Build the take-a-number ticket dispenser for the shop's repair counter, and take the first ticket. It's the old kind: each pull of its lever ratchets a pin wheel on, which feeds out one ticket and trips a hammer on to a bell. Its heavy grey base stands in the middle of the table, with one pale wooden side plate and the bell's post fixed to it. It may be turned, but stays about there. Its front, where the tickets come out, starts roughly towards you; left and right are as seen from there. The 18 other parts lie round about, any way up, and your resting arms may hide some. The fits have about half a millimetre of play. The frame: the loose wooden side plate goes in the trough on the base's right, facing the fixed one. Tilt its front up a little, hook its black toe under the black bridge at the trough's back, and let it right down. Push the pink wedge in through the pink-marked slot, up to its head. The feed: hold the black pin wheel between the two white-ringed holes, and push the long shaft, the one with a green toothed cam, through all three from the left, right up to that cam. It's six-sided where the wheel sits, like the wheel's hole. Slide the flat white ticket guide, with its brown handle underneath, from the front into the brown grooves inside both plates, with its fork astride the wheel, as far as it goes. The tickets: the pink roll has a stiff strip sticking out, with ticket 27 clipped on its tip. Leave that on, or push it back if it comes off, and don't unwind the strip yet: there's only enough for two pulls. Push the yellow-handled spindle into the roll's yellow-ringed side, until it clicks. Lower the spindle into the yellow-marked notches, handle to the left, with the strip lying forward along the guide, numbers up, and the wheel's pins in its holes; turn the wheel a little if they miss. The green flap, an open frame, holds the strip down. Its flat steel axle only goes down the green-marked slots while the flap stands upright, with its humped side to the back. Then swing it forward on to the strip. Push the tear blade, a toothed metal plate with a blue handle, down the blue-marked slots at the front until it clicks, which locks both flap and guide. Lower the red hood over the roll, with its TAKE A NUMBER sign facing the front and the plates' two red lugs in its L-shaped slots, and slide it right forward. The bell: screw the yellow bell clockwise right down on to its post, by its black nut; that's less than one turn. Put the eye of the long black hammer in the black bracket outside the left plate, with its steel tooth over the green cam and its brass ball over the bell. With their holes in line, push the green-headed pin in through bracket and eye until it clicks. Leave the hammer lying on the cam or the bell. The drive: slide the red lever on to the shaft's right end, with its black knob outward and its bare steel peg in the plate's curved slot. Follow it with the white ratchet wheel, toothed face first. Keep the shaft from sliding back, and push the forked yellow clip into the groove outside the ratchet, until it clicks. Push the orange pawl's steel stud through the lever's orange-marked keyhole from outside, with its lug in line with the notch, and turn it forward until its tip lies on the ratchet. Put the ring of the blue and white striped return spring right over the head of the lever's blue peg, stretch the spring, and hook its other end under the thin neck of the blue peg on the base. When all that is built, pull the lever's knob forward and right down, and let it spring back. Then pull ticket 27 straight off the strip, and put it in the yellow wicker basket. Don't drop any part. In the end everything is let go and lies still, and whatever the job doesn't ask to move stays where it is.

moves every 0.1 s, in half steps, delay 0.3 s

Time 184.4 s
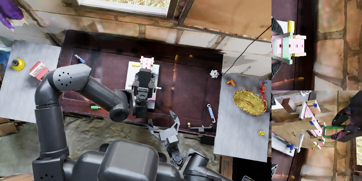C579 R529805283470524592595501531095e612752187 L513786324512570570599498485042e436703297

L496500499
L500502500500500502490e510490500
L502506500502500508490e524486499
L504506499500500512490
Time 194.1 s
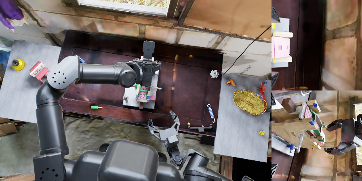C579 R529805283470524592595501531095e612752187 L516802344506587549599500487083e433717297

hold
hold
L501510504
L502520508
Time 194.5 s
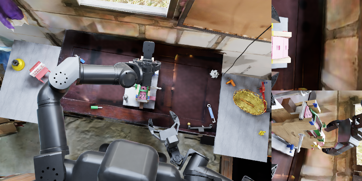C579 R529805283470524592595501531095e612752187 L516803345507586550599500487083e433720297

L500528512
L501530514
L499528515
L500524512
L500520510e505524497
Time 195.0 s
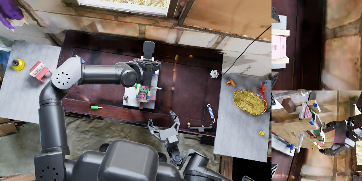C579 R529805283470524592595501531095e612752187 L516806347507586550599500486083e435721297

L502516510e504524497
L499512504
L499506504
hold
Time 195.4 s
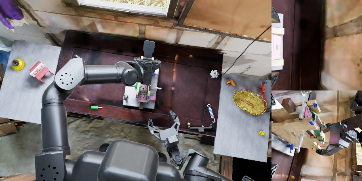C579 R529805283470524592595501531095e612752187 L517811350507586550599500486083e436724297

hold
hold
hold
L502498500498500500495
